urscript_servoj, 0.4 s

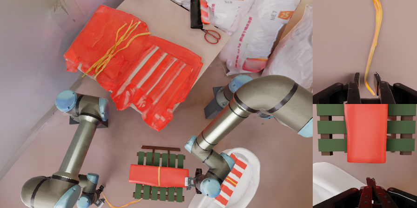R joints 225 -66 119 -145 -90 235, -455 -190 392, 0 0 -100, 99 -16 0, 1. L joints -107 -13 103 -180 -90 -243, -526 469 23, 0 0 -100, -73 69 0, 29. Camera -316 18 1514, 28 -2 -96, -9 -100 -1
servoj([3.9299, -1.1435, 2.0828, -2.5240, -1.5715, 4.1038]) # right
rq_move(251) # right
servoj([-1.8643, -0.2231, 1.7937, -3.1394, -1.5759, -4.2382]) # left
rq_move(169) # left

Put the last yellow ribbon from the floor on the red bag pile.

rq_move(250) # right
servoj([-1.8609, -0.2059, 1.7818, -3.1443, -1.5755, -4.2259]) # left
